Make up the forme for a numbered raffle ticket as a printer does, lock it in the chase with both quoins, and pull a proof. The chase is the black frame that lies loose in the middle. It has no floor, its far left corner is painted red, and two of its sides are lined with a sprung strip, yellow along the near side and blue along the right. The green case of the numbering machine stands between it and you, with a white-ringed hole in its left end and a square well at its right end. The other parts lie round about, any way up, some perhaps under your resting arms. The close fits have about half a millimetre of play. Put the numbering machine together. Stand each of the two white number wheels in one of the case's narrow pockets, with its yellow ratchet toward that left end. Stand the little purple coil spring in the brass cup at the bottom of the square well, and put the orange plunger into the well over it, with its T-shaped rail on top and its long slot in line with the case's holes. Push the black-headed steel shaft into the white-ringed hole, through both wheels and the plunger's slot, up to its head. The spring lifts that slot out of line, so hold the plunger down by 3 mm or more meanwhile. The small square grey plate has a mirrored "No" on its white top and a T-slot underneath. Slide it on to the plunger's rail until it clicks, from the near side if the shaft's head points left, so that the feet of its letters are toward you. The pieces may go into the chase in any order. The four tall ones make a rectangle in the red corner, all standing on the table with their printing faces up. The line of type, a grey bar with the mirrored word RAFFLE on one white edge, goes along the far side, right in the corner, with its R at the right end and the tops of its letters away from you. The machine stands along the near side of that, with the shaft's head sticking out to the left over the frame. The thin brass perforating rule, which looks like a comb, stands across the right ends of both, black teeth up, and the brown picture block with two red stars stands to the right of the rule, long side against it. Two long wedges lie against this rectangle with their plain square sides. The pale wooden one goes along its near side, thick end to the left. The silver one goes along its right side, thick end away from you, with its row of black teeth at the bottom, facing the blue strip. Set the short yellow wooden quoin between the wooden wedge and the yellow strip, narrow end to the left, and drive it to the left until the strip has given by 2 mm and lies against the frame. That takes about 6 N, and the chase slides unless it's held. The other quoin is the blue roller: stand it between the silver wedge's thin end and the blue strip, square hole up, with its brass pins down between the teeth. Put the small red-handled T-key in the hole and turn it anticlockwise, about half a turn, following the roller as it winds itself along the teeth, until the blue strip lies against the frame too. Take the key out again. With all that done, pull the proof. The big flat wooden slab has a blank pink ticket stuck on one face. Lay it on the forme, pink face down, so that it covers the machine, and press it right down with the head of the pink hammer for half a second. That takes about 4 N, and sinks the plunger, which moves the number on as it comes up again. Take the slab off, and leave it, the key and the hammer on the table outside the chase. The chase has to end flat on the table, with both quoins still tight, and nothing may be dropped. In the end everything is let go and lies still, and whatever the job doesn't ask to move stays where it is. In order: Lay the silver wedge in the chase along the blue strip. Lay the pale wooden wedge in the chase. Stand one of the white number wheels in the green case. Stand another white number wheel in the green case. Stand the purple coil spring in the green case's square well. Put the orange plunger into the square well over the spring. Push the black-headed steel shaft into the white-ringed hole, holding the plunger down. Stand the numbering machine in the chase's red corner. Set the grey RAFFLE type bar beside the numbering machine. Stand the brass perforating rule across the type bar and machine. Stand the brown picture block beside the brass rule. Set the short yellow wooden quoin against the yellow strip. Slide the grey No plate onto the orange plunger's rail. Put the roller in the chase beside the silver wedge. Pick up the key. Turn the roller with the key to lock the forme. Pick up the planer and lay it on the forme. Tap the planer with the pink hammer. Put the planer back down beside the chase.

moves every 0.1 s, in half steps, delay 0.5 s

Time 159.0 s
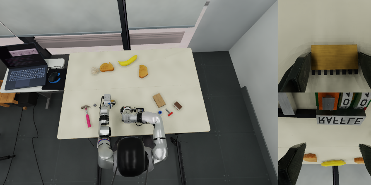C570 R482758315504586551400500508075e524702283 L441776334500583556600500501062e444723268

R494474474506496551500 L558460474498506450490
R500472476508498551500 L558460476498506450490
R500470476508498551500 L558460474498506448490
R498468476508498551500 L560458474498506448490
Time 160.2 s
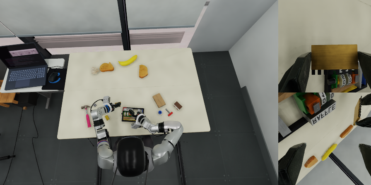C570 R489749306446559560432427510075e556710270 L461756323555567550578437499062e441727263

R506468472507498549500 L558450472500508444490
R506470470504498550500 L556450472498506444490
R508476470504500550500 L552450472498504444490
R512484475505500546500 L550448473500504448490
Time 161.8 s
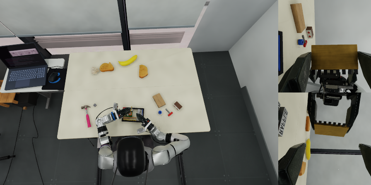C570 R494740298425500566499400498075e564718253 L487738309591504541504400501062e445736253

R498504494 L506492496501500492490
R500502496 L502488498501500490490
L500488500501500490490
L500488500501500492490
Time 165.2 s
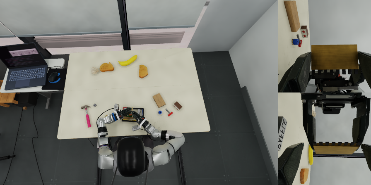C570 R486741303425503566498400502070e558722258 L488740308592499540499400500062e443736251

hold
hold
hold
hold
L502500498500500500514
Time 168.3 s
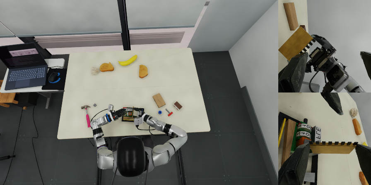C570 R488751305420543542505435576062e561715262 L479734305591499541499400500072e439735250

R501502510455498511490
R501502510455500511490
R503500510455500511490
R503508510459500509490
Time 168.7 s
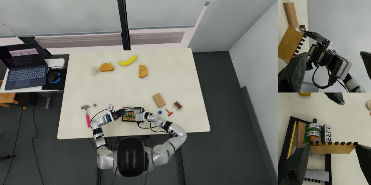C570 R489753305418550528506458591062e559715264 L479734305591499540499400500072e439735250

R503516510465500510490
R503510510477502506490
R501508510490500505490
R499506508
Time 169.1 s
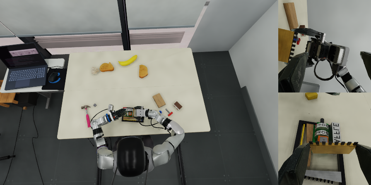C570 R489756305416552513505484599062e556716267 L479734305591499540499400500072e439735250

R498508506
R500504504
R500506502
R500508502e492514493
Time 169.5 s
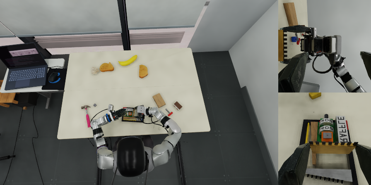C570 R490760306415552505506500600062e553718268 L479734305591499540499400500072e439735250

R498512500e490516493
R500508504
R499500508
R498496504
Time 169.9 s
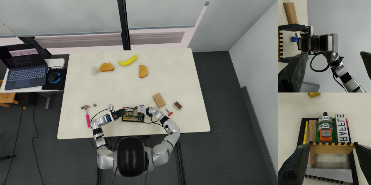C570 R490762307415552505506500600062e551719268 L479734305591499540499400500072e439735250

R498492502
R498492502
R498492502
R500492504
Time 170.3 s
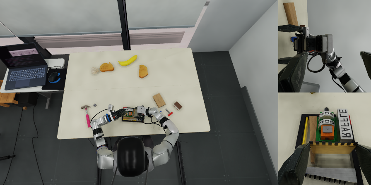C570 R490765307415552505506500600062e550721268 L479734305591499540499400500072e439735250

R500492502
R500494502
R498496502
hold
hold
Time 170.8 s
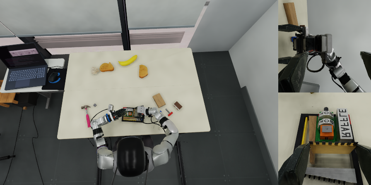C570 R490765307414552505506500600062e550721268 L479734305591499540499400500072e439735250

hold
hold
hold
hold
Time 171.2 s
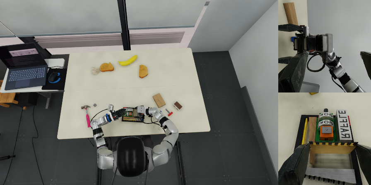C570 R490764307414551505506500600062e550721268 L479734305591499540499400500072e439735250

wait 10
R502500502
R504502502500500502490
R504504504
R504504504500498504490
R504508502
R504508502
R502508498
R502510496
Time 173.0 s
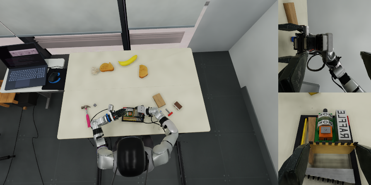C570 R490764307414550505506500600062e549722268 L479734305591499540499400500072e439735250

R502514494
R504520494
R502522498
R500522502
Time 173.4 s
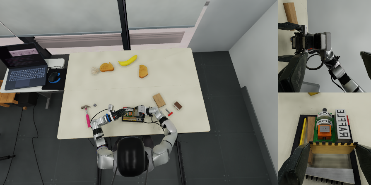C570 R490765308413549504505501600062e548722268 L479734305591499540499400500072e439735250

R500522502
R498516504
R490510501
R494508500
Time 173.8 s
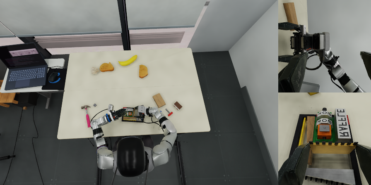C570 R489766308412548505505500600062e547723268 L479734305591499540499400500072e439735250

R492506497
R490508497
R490506497
R496508498
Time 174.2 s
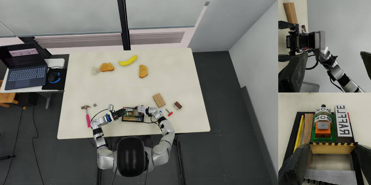C570 R488769308412548504505501600062e545724269 L479734305591499540499400500072e439735250

R498508498
R498508496
R498504498
R498504496
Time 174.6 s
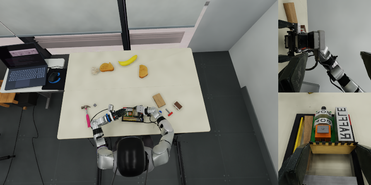C570 R487769308412548504505501600062e543724269 L479734305591499540499400500072e439735250

R498504496
R498502496
R498502496
hold
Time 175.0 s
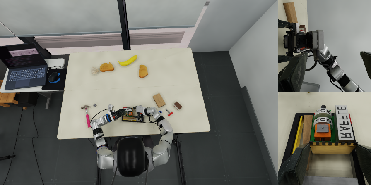C570 R487770308413549504505502600062e543725269 L479734305591499540499400500072e439735250

hold
hold
hold
hold
hold
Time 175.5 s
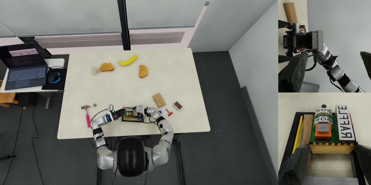C570 R486770308413549504505501600062e543725269 L479734305591499540499400500072e439735250

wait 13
R500500500498500500514
R500502500498500500511
R502486502500500498508
R506472504
R508452503500500496500
R512440505500500494500
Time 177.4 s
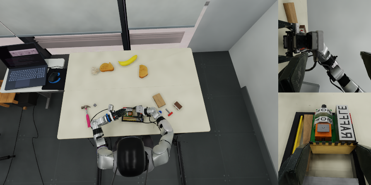C570 R486770308413549504505501600064e543724269 L479734305591499540499400500072e439735250

R534454506505496482510
R552474508508494470510
R566492507511490463506
R574502507513488457500
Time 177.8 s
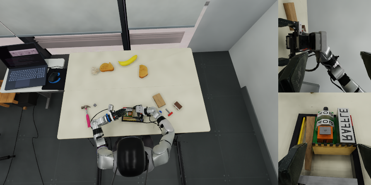C570 R487766308414551502503501600072e546722270 L479734305591499540499400500072e439735250

R574504507513488457500
R576506507513488457500
R578506507513488457500
R579504512515488457500
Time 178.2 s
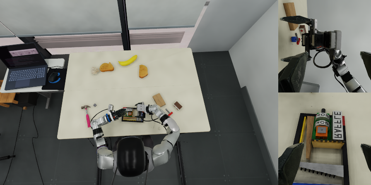C570 R494760309422562502499496600081e552715270 L479734305591499540499400500072e439735250

R581502512515488457500
R581502514515490457500
R583502514515490457500
R581500514517490455500
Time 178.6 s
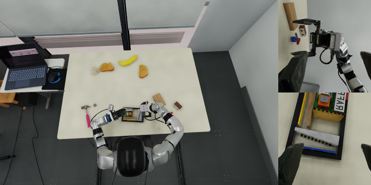C570 R506761310440580501488489599081e556709271 L479734305591499540499400500072e439735250

R585500514517490455500
R583500514517490455500
R583500514515488457500
R585496516517490455500
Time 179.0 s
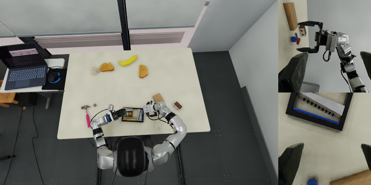C570 R519761311461592504476486596081e559704270 L479734305591499540499400500072e439735250

R585496516517488455500
R585494516517490455500
R587494516517490455500e513500485
R587494516519490455500e513502485
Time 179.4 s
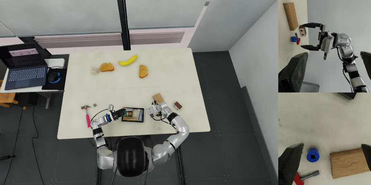C570 R532762312484598510464485592081e560700269 L479734305591499540499400500072e439735250

R587492518519490455500
R587488520519488455500
R587492516517490455500
R585492514517490457500
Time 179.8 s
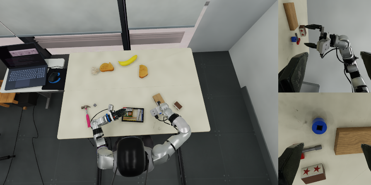C570 R545762313508598518452488587081e562699268 L479734305591499540499400500072e439735250

R563494510514494469500
R556494508512496473500
R552494508512496475500
R552496508512496475500
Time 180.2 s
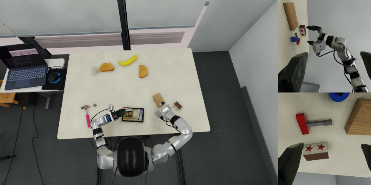C570 R557762315529592528443494582081e563699266 L479734305591499540499400500072e439735250

R548494507510498479500
R540494507507500484500
R530500506507502488500
R524506504505502492500
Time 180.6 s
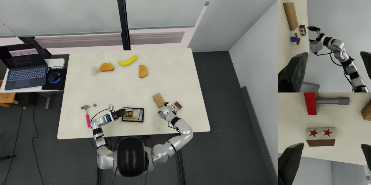C570 R565762316541584535437498578081e564699265 L479734305591499540499400500072e439735250

R522510504505502492500
R522510504505502492500
R520510503505502492500
R520502503504502494500
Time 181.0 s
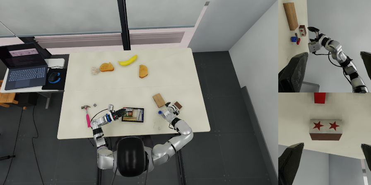C570 R569762317547580539435501576081e564700265 L479734305591499540499400500072e439735250

R518496503504502496500
R516494503
R518494501502504496500
R518494501502504494500
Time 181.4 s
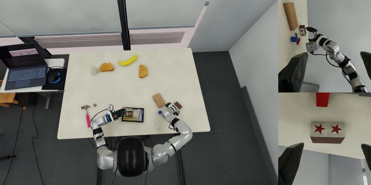C570 R570765317548578540435501576081e564702265 L479734305591499540499400500072e439735250

R518494501502504494500
R514496501
R508498501
R506498500
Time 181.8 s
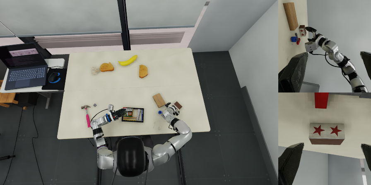C570 R570765317548578540434501576081e564702265 L479734305591499540499400500072e439735250

R504498500
R502498500
hold
hold
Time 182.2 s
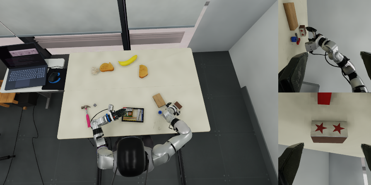C570 R572765317549577541435501576081e564702265 L479734305591499540499400500072e439735250

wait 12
R506510504
R513522509
R517530513
R513530511
R514526507
R510518503
R506516502
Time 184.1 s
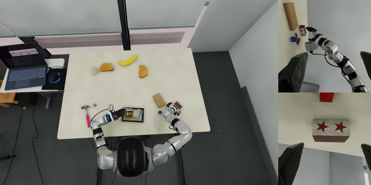C570 R573766318551576541436502577081e563703265 L479734305591499540499400500072e439735250

R504516502
R504518502
R506518502
R506518502
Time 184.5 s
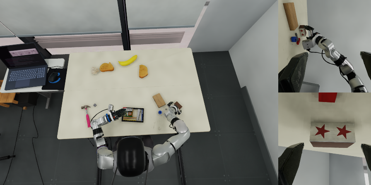C570 R576769320551575541435502576081e562706266 L479734305591499540499400500072e439735250

R506514500
R502510498498500502495
R498508498498500504495
R496508498
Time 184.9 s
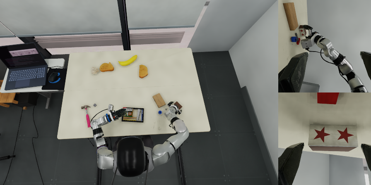C570 R577771321551576542435501576081e561707267 L479734305591499540499400500072e439735250

R498506498
R496506498
R498504498
R498502498500500500473
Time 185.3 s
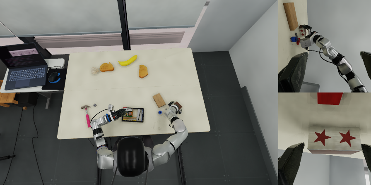C570 R578772322550576541435501576077e560708267 L479734305591499540499400500072e439735250

R500502500500500500473
R500500500500500500485
R500500498500502500489
R500500498500500500489
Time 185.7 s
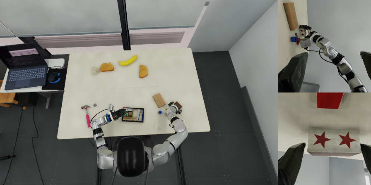C570 R577773321550577541435501576077e560708267 L479734305591499540499400500072e439735250

R500500500500500500489
hold
hold
hold
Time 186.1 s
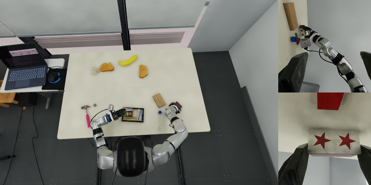C570 R577773321550577541436501576062e560708267 L479734305591499540499400500072e439735250

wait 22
R498484500 L500514502499492510475
R498468500 L502530502499484520475
R476454496495504512490 L498544502498480532486
R452448495492508524490 L492546503499480540500
R434458491489512535490 L486550503499482544500
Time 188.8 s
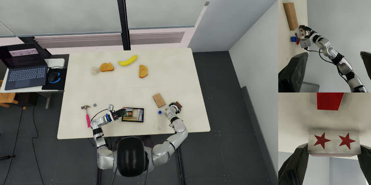C570 R577773321550577541436501576062e560707267 L479734305591499540499400500072e439735249

R420474490489514541490 L482558501499484546500
R418480490489516541490 L476566498498484552500
R418478492489516541490 L468584500496482560500
R420476492489516543490 L456598501495480572500
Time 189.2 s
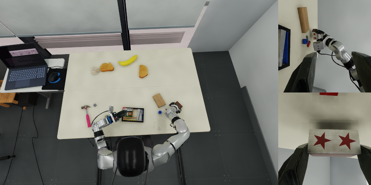C570 R575767320547580538437500578062e562704267 L478741305586514549515401503048e441737245

R420476492489516543490 L442616504490478582500e492502473
R418476492489516543490 L432618503490476588500e490500473
R416476494489516543490 L424614503492476588500
R412478496491516545490 L416604504494474588500
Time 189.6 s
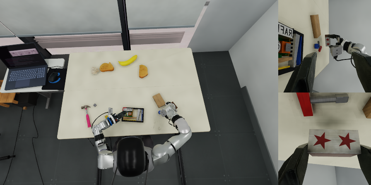C570 R562764318530591527446494584062e563700267 L477743303580522555526403501048e441739240

R412478496491516545490 L406598503496474590500
R412478494491516543490 L400588503496472590500
R414482492489514543490 L394582503498472590500
R412484490487514545490 L390572502498470588500
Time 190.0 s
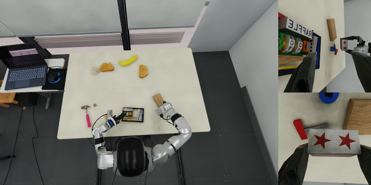C570 R550761315510598516457490590062e562699267 L474750302569540561548412504048e441739235

R414482492489516545490 L386562502500468588500
R416482492489518545490 L384550500500466586500
R416482494489518543490e492530501 L382540500502464586500
R412482494489514545490e490532501 L382530496502460584500
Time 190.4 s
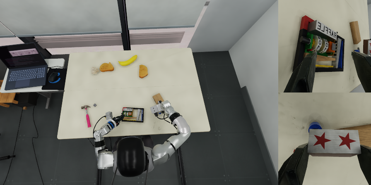C570 R536759313488599510470487594062e561700269 L468758301550556566569428508048e441739231

R412478496491514545490 L380522494504458584500
R418476498491516545490 L382510490504456583500
R418482496491518545490 L383502488504454581500
R416482496491516545490 L387498482501450576500
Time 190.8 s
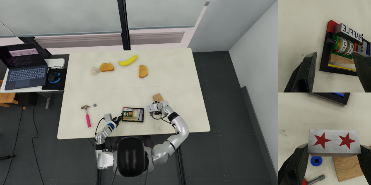C570 R523759310465593503483490598062e560704269 L460762299528566570584449515048e442740227

R418482496491516543490 L389498478499446572500
R442480500496510532490 L403496483500458562500
R456492503496508524490 L412502490502470554500
R458500501498506522490 L422508493501478548500
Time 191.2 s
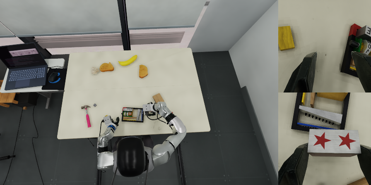C570 R510759308443582500494495600062e558709269 L453764297500570572591470529048e445740223

R458502499499506520490 L426510493501480546500
R472502502501504514490 L428500495501484544500
R478504504501500508490 L430492497503486544500
R482506503504498506490 L430488497503486544500
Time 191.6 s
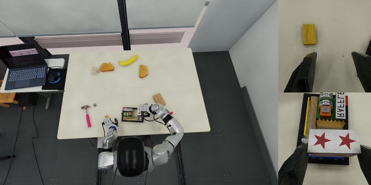C570 R500759307430571501503501600062e555714269 L448766295480570569588482544048e448741221

R488504501 L430486497503486544500
R488502501 L432486495503488544500
R486502501 L432486495501488544500
R486506501 L436486497503488542500
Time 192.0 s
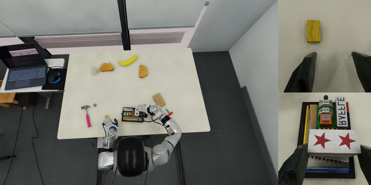C570 R495762307425566502506503600062e553717268 L447769294478571567587483546048e449741221

R488506501 L440484500503488538500
R488502501 L444484500504490534500
R490496501 L452486501502492530500
R490492499 L456488499502492528500
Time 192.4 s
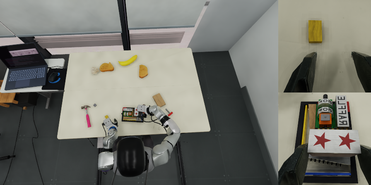C570 R494764307424565502506503600062e552719268 L446770294475570567587485547048e449741220

R490490499 L462490499500494524500
R490490499 L470492500501494518500
R490490499 L478494500501496514500
R490490499 L484494501501498510500
